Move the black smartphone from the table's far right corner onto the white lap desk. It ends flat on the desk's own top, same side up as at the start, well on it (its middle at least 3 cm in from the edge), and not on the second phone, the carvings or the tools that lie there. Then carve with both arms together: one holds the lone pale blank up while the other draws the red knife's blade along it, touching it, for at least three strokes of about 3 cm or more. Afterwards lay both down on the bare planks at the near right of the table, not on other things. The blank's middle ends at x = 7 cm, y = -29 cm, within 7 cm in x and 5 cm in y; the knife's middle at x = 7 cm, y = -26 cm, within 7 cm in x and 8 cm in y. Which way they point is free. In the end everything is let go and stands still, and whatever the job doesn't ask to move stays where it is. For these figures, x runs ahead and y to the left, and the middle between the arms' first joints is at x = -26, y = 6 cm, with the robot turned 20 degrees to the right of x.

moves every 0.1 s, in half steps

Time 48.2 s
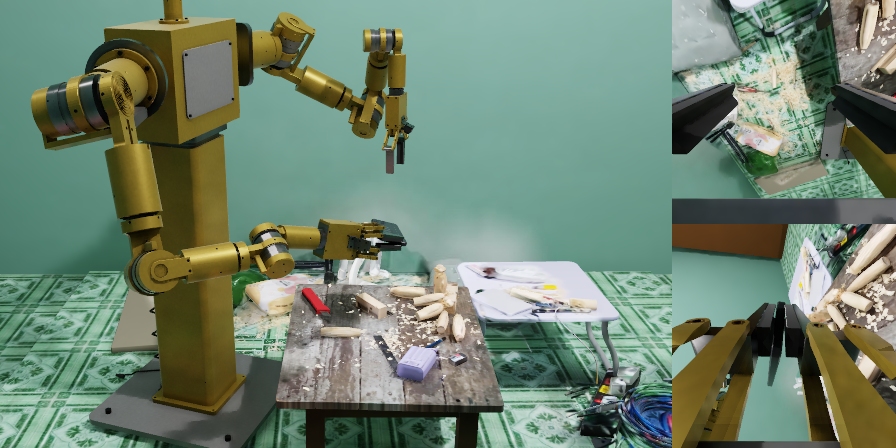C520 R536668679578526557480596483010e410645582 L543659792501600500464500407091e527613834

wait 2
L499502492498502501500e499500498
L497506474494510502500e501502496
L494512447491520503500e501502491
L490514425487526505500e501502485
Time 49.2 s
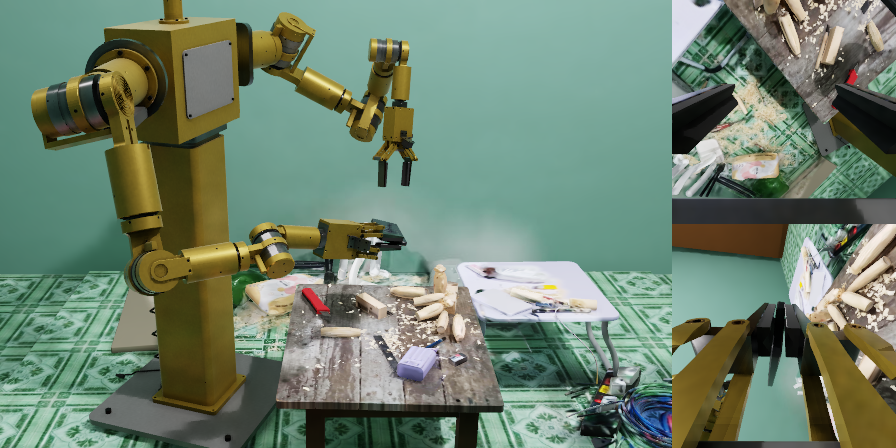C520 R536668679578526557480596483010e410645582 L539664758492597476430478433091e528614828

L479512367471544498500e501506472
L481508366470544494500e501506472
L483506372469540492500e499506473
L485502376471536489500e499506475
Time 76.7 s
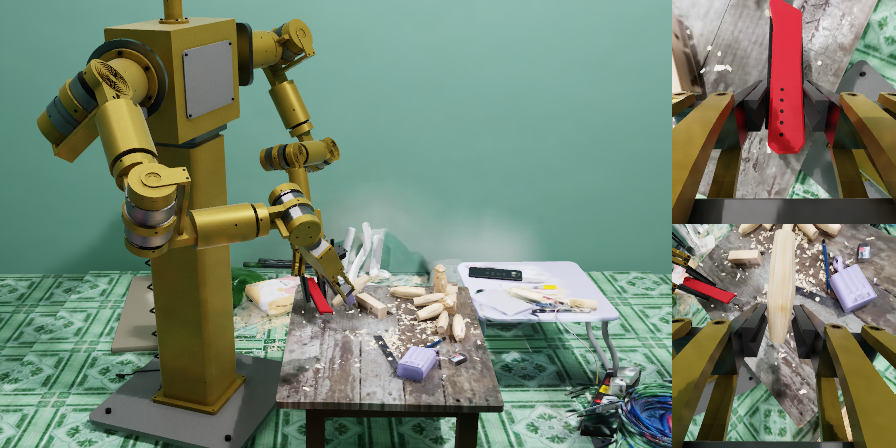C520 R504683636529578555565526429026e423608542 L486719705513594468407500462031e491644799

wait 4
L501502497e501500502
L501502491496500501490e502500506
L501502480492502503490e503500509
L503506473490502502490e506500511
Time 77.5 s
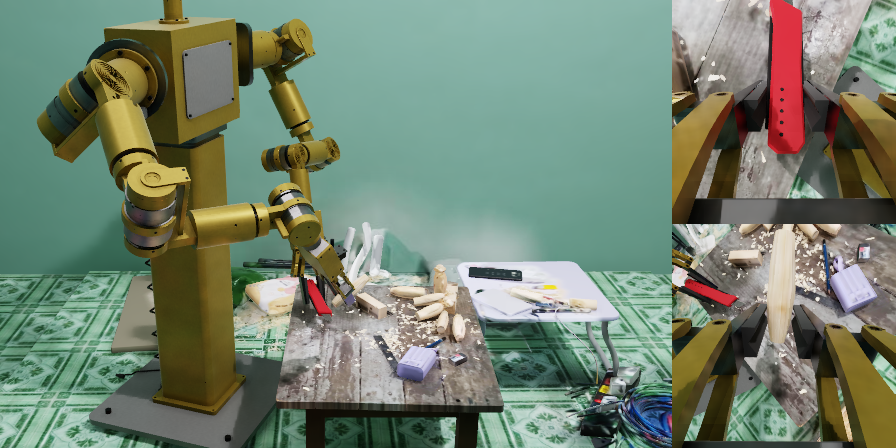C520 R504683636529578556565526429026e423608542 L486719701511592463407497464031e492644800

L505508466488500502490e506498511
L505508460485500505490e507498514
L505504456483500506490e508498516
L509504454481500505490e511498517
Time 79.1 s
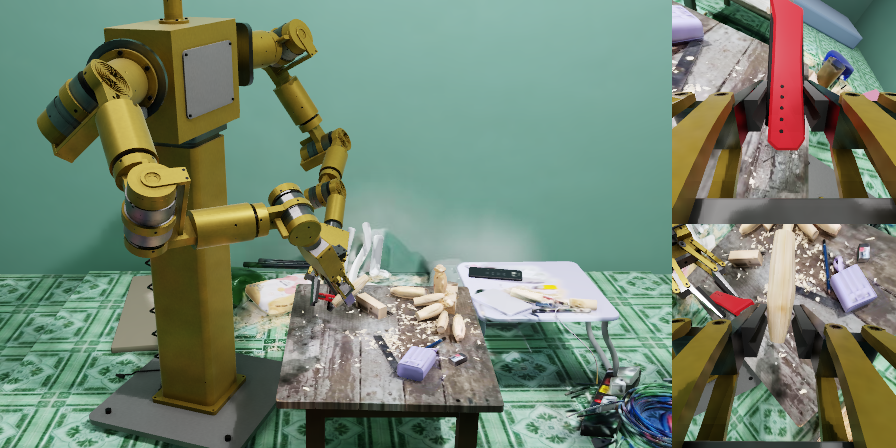C520 R504683636529578556565526429026e423608542 L491703667489547412408462491031e500641816

L509472507482508502490e509494520
L507474508484506504490e506494517
L508476510486506503490e505496515
L504478511488506502490e505496513
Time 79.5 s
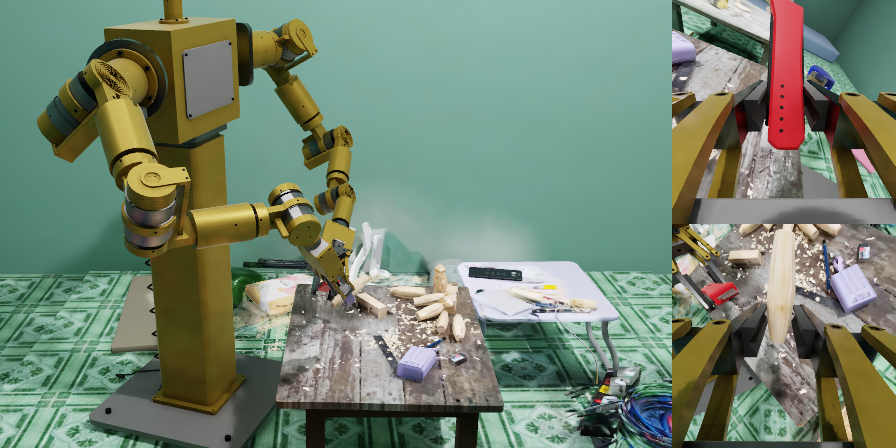C520 R504683636529578556565526429026e423608542 L492697668483535408409459502031e502640820

L506484511492504501490e504496511
L503490508494502502490e503498508
L502496506e501498504
Le501500502
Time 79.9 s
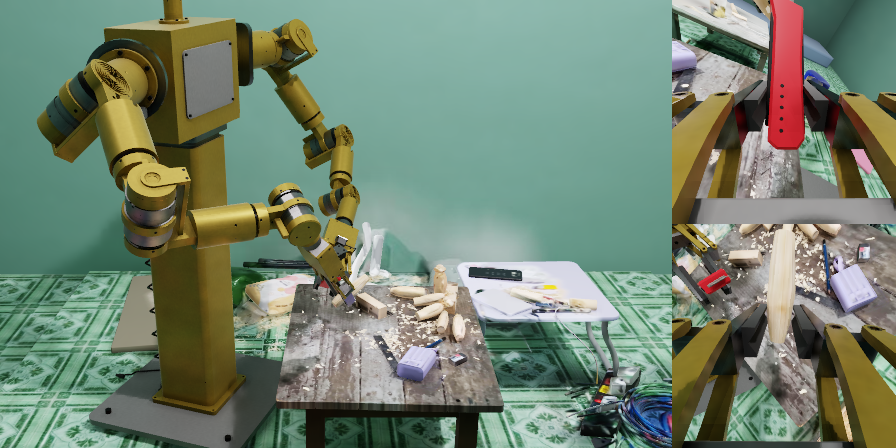C520 R504683636529578556565526429026e423608542 L493695669481532407409459504031e502639821

hold
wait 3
L504498488499500498490
L509494478501498496490
L509492473502498495490
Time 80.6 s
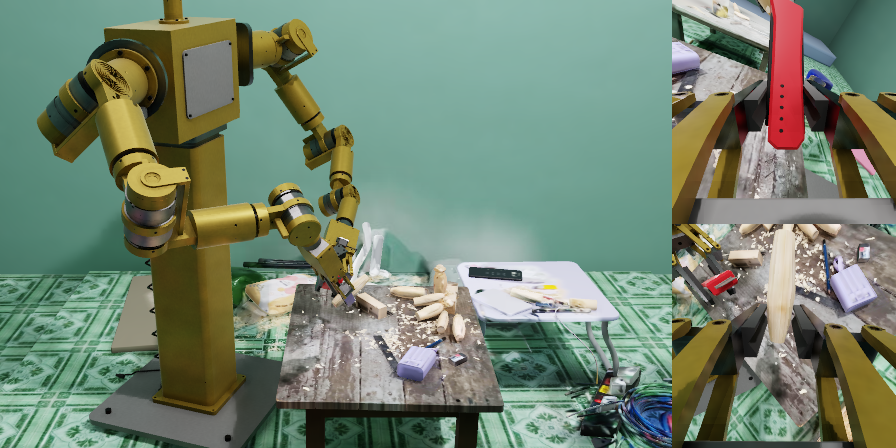C520 R504683636529578556565526429026e423608542 L494695667483533407408461503031e502639819

L508490474503498497490
L509490471501498497490
L504492482
L507498483
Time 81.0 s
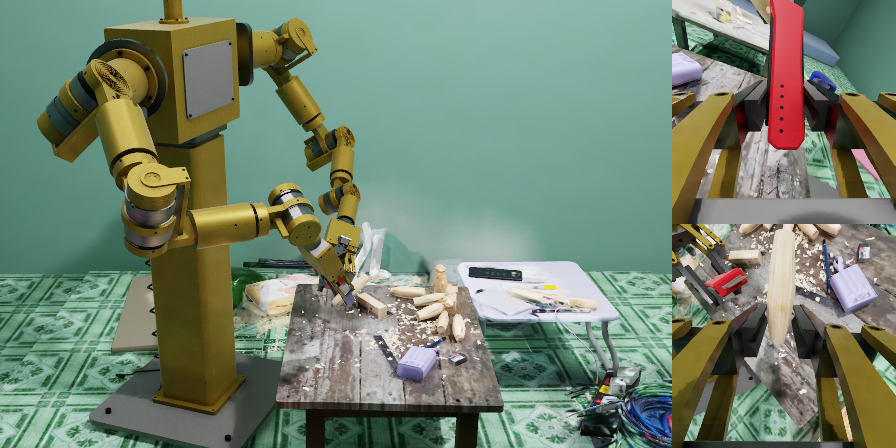C520 R504683636529578556565526429026e423608542 L496693662485534407407462501031e503639816

L511502479
L512500474
L507498483
L507504491
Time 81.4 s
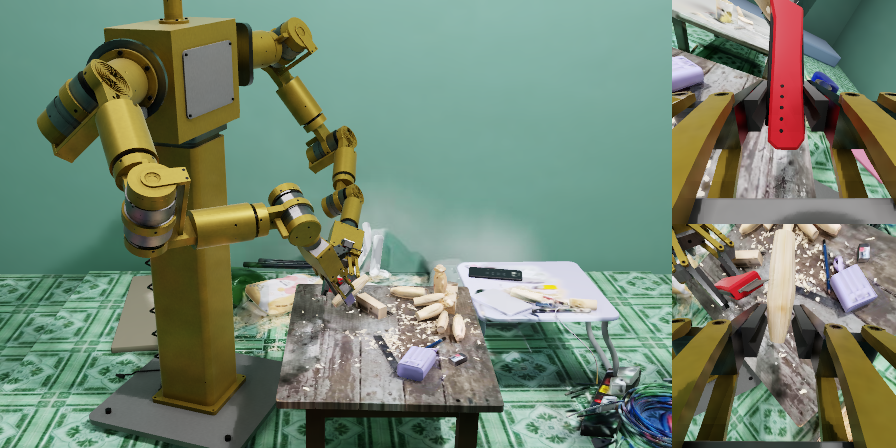C520 R504683636529578556565526429026e423608542 L498694659485534407407462502031e504638811

L511512494
L514506497
L516498503
L520492508
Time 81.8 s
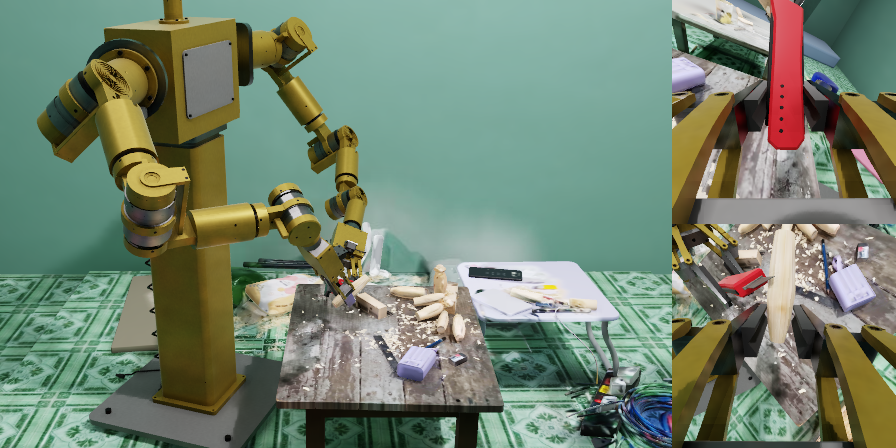C520 R504683635529578555565526429026e423608542 L500694658484533407407462502031e506637810

L526490512
L518494508
L520494508
L522492509
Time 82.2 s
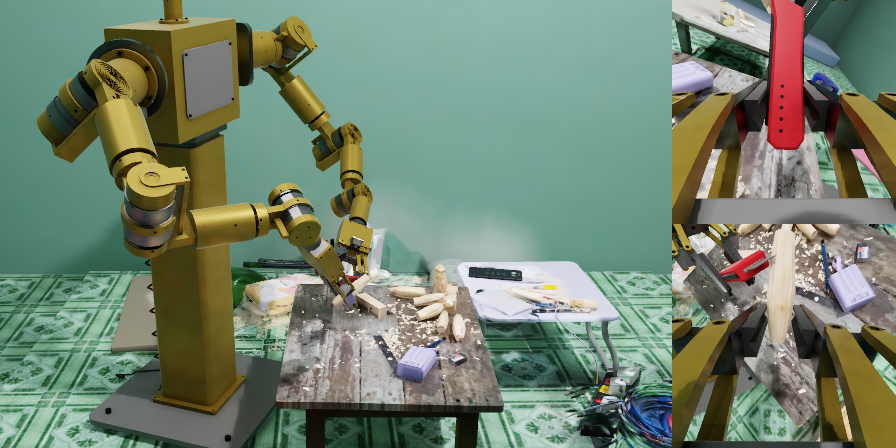C520 R504683635529578555565526429026e423608542 L503692660484533407407462503031e508635812

L517496507
L517496507
L523492511
L518496508
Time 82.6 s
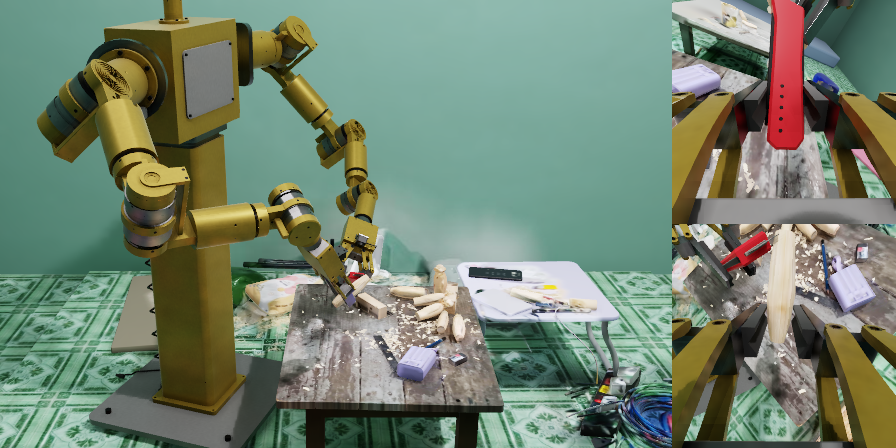C520 R504683635529578555565526429026e423608542 L507691662484534407407463503031e511634813

L502492506
L492486507
L485496501
L478506493
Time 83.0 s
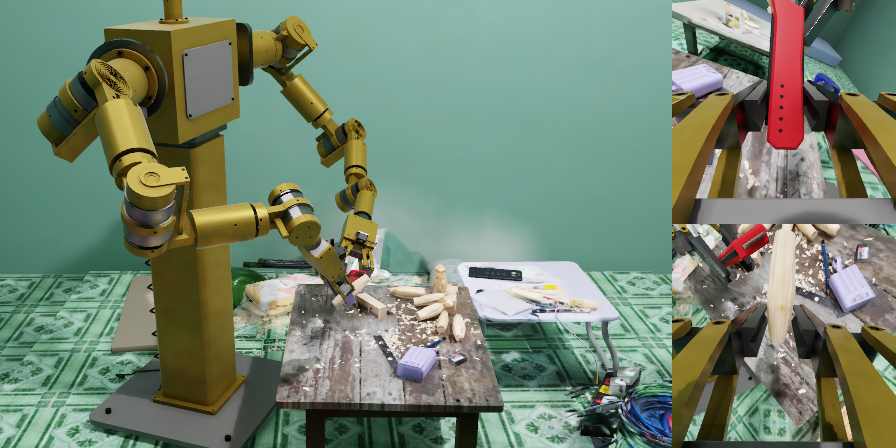C520 R504683635529578555565526429026e423608542 L506691663485534407407462501031e511634815

L478506491
L477508489
L476510487
L476512487
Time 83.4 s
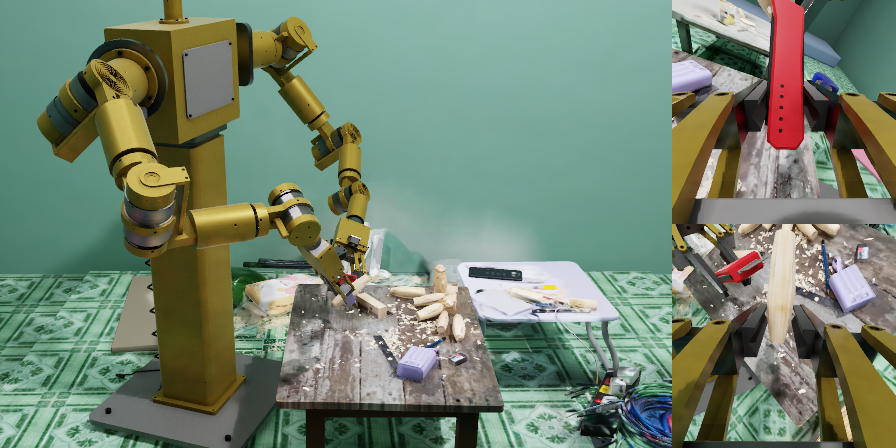C520 R504683635529578555565526429026e423608542 L501692660484534407407462502031e507636813

L485506493
L484508491
L483512487
L476512487
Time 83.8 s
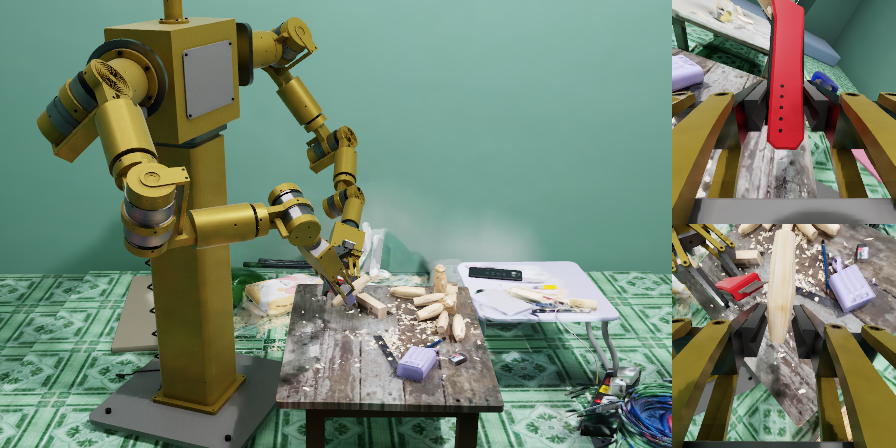C520 R504683635529578555565526429026e423608542 L498695658484534407407462502031e505638811

L493510492
L511510496
L522504503
L524496508
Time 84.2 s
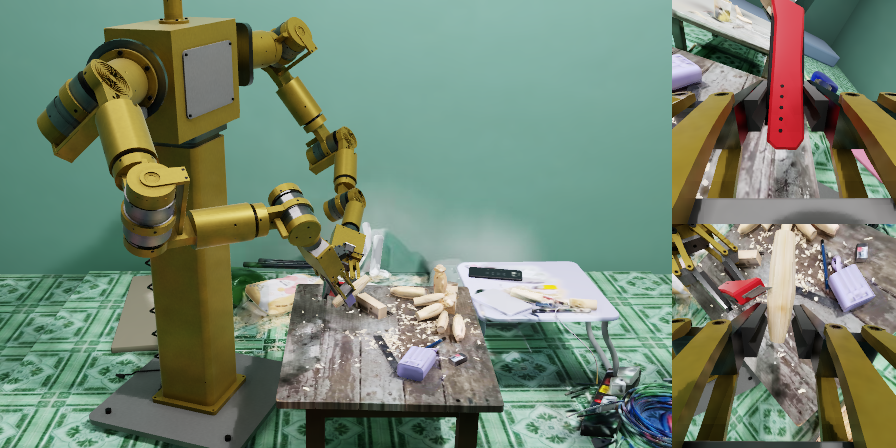C520 R504683635529578555565526429026e423608542 L499695658484534407407462503031e505638809

L527492511
L527490511
L517494507
L517494507
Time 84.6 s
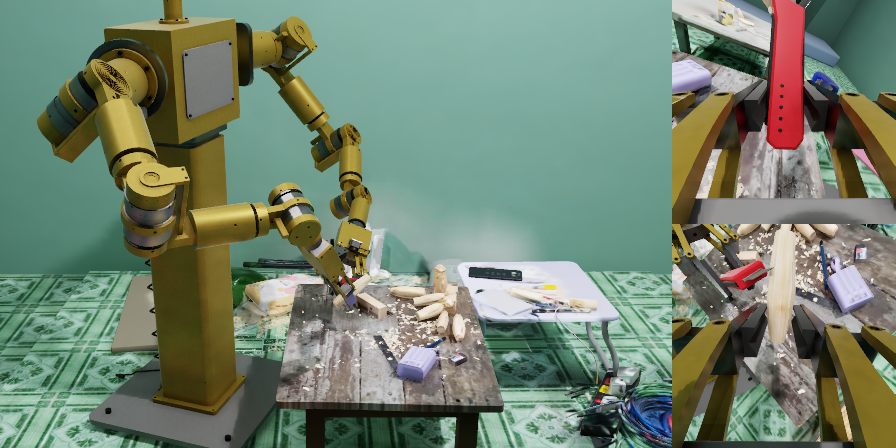C520 R505683635529578555565526429026e423608542 L502694660483534407407463503031e508636811

L523492511
L518496508
L520496508
L525492510
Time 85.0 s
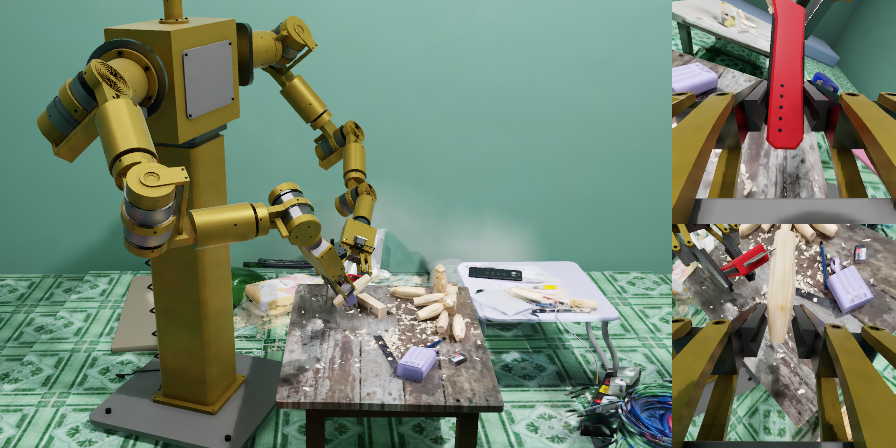C520 R505683635529578555565526429026e423608542 L506692661483534407407463503031e510634812

L520496508
L502492506
L492486507
L485494501
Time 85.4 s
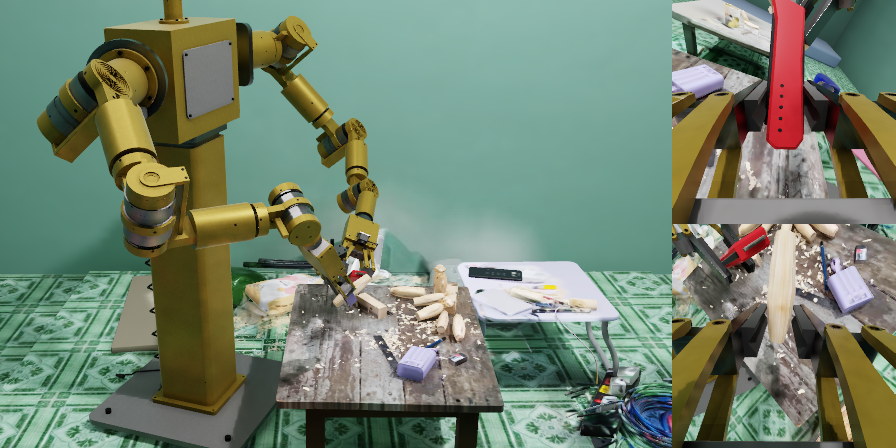C520 R505683635529578555565526429026e423608542 L507691663484534407407462502031e511633814

L478506493
L478508491
L477508489
L476510487
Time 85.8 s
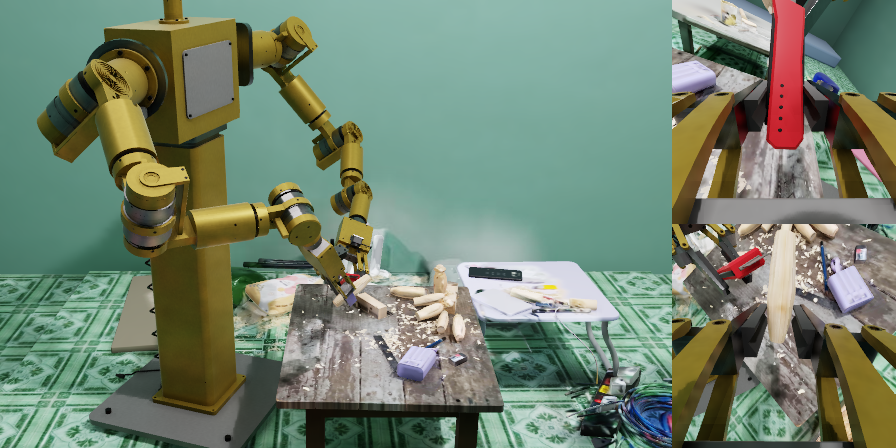C520 R505683635529578555565526429026e423608542 L503692661484534407407462502031e508636813

L476512487
L484506491
L484506491
L481510488
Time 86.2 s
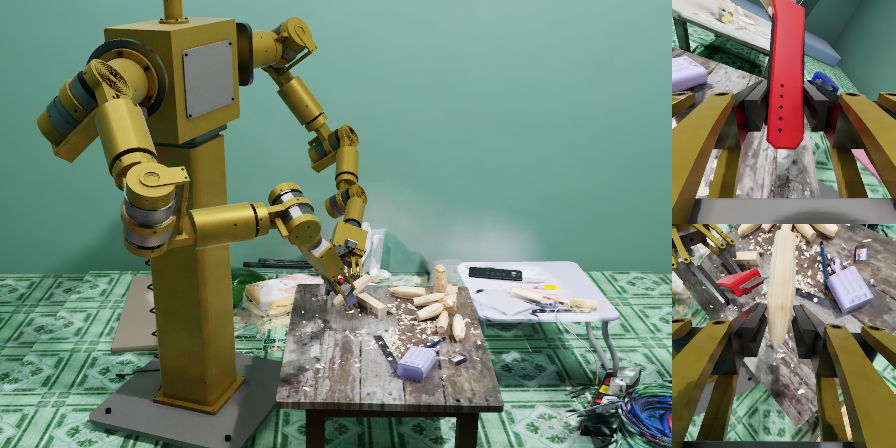C520 R505683635529578555565526429026e423608542 L499694659484534407407462502031e505638811

L476514487
L493512492
L509510497
L520502503
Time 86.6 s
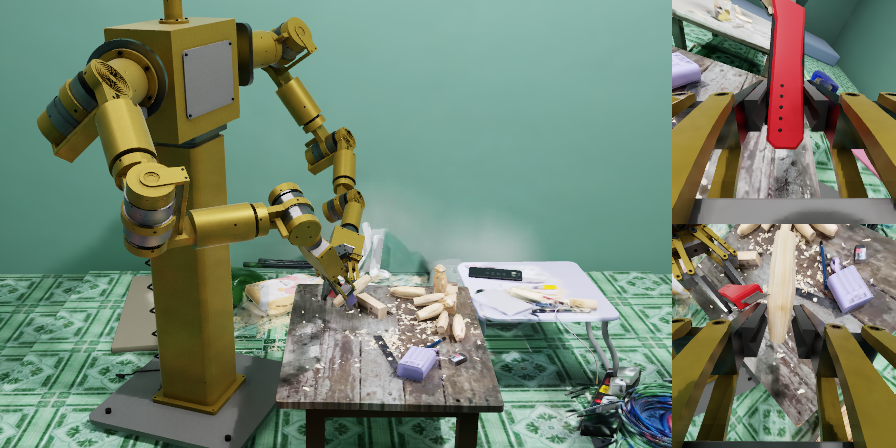C520 R505683635529578555565526429026e423608542 L498696658484534407407463503031e504638809

L524494508
L527492511
L527490511
L520496508
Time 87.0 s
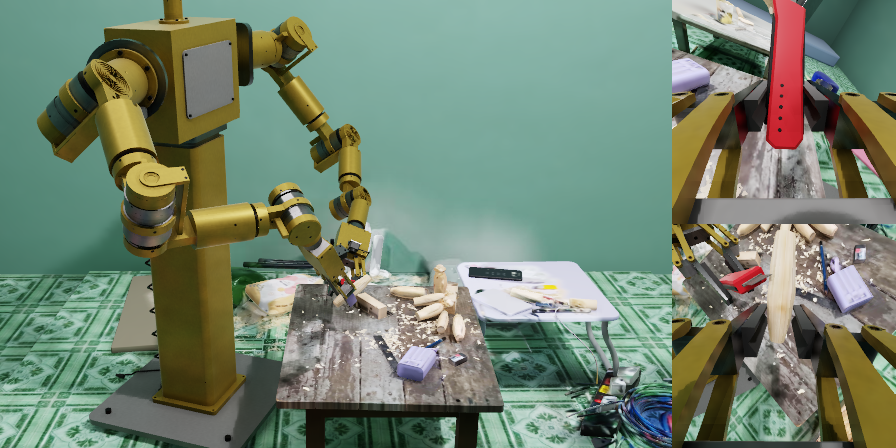C520 R505683635530578555565526429026e423608542 L502694659483533407407463503031e507636810

L520496508
L525492510
L520496508
L520496508
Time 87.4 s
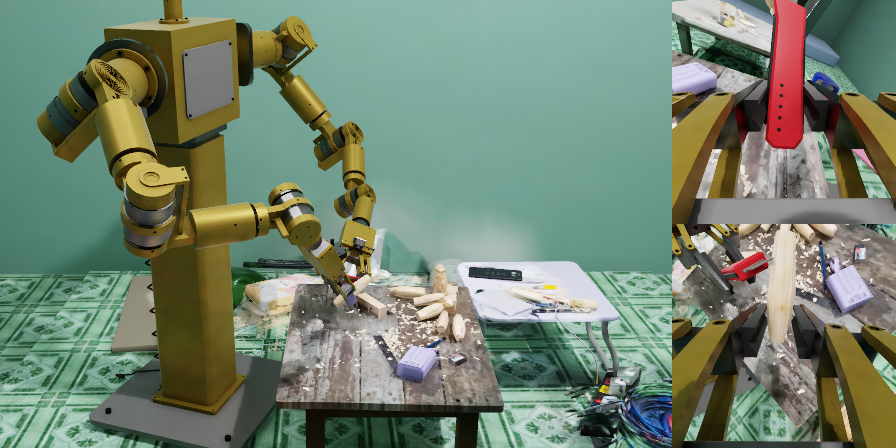C520 R505683635530578555565526428026e423608542 L505693661483533407407463504031e509635812

L525492510
L520496508
L505492507
L493486509
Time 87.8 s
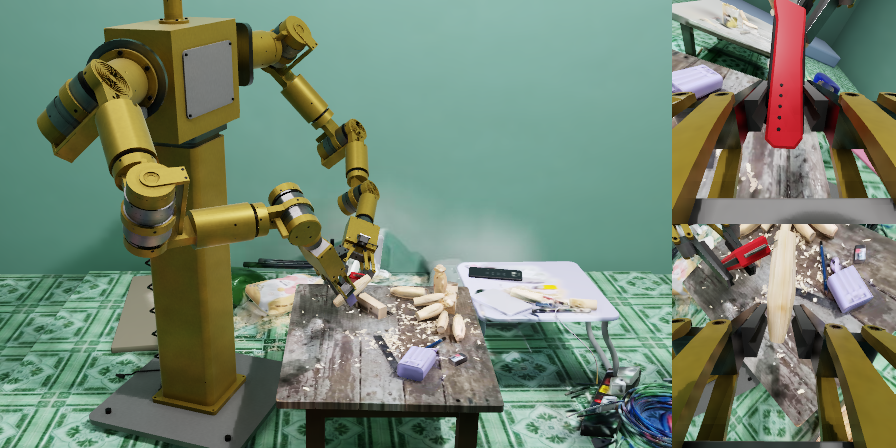C520 R505683635529578555565526429026e423608542 L507691662484534407407463503030e511633813

L485494501
L480506492
L480510490
L477510489
